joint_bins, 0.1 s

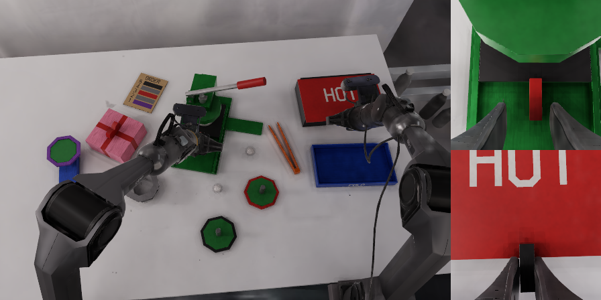R joints -6 111 -68 9 30 -20, 431 -352 56, 41 0 -91, 1 -100 0, 10. L joints -38 117 -74 23 25 -41, 413 50 37, 47 -11 -88, -25 -97 -1, 32. Camera -3 0 860, 42 -3 -91, -7 -100 0

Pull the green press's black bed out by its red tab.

128 125 126 128 131 128 10 128 129 128 129 127 127 78
